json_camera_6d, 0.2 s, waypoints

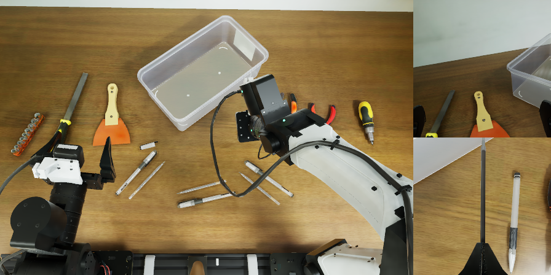R 110 -39 712, -7 -15 99, 99 -12 5, 2. L -245 6 588, 6 -90 44, 99 11 9, 93. Camera 747, 1 -36 -93
{"right": {"position": [0.110, -0.039, 0.712], "rotation": [-0.114, -0.981, -0.156, 0.991, -0.123, 0.051], "gripper": 0.002}, "left": {"position": [-0.245, 0.006, 0.588], "rotation": [0.131, -0.430, -0.893, 0.990, 0.111, 0.092], "gripper": 0.093}}

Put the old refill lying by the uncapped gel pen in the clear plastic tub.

{"right": {"position": [0.109, -0.041, 0.710], "rotation": [-0.109, -0.980, -0.164, 0.991, -0.120, 0.061], "gripper": 0.000}, "left": {"position": [-0.245, 0.006, 0.587], "rotation": [0.131, -0.430, -0.893, 0.990, 0.111, 0.092], "gripper": 0.093}}
